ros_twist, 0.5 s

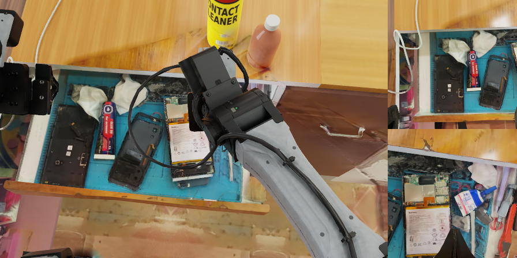R 335 -35 162, 46 9 -88, 17 -99 -1, 0. L 282 261 306, 46 -2 -89, -1 -100 1, 98. Camera 61 -23 823, 32 3 -95, 9 -100 0

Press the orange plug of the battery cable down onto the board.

right_twist: {linear: {x: 0.015, y: 0.063, z: -0.098}, angular: {x: 0.00, y: 0.00, z: 0.08}}
right_gripper: {position: 0.000}
left_twist: {linear: {x: 0.000, y: 0.000, z: 0.000}, angular: {x: 0.00, y: 0.00, z: 0.00}}
left_gripper: {position: 0.098}
